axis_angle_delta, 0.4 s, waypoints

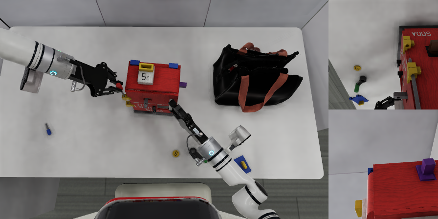R 336 -38 165, 77 64 0, 0 0 -100, 50. L 374 117 252, -8 -71 -70, 99 -12 1, 13. Camera 147 -11 866, 25 0 -97, -1 -100 0

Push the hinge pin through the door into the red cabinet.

right position: 0.0 0.0 0.0; gripper: 0.6
left position: 0.0 0.0 -1.1; rotation: 0.91 0.06 0.40 0.3; gripper: 0.0
